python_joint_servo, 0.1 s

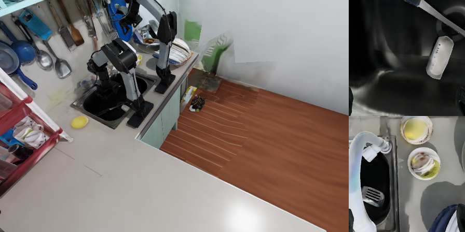R joints -13 79 101 -87 -5 -11, 269 -202 453, 44 -1 -90, -1 -100 0, 98. L joints -7 89 52 -56 -8 -9, 236 149 186, -3 14 -99, 2 -99 -14, 98. Camera -467 617 962, 27 -53 -80, -89 -46 0
right.servo_j([-0.227, 1.370, 1.769, -1.527, -0.092, -0.197])
right.gripper.move(0.098)
left.servo_j([-0.122, 1.548, 0.909, -0.982, -0.136, -0.153])
left.gripper.move(0.098)

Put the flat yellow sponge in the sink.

left.servo_j([0.035, 1.546, 1.004, -1.039, -0.126, -0.063])
